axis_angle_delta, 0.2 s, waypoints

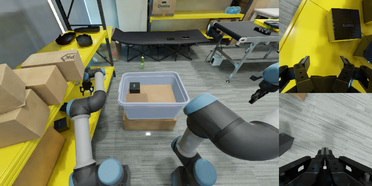R 334 -589 703, 0 0 -100, 43 -90 0, 1. L 708 674 359, -39 16 -91, -38 87 31, 60. Camera -120 77 1240, 69 3 -72, 2 -100 -2

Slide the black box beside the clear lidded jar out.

right position: 0.0 0.0 0.0; gripper: 0.0
left position: -5.6 7.5 -2.8; rotation: -0.84 -0.19 0.51 9.9
